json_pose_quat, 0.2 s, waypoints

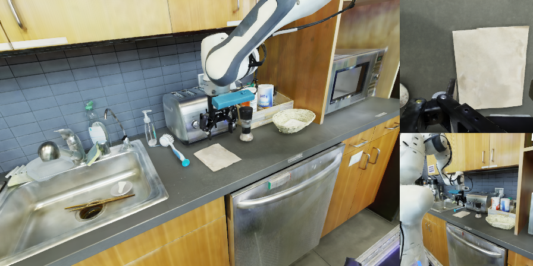R 571 257 98, 0 0 -100, 3 100 0, 87. Camera -3 598 439, 82 -37 -43, -46 -88 -11
{"arm": {"position": [0.571, 0.257, 0.098], "rotation": [0.001, 0.015, 1.000, 0.001], "gripper": 0.087}}

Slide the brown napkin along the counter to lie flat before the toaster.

{"done": true}
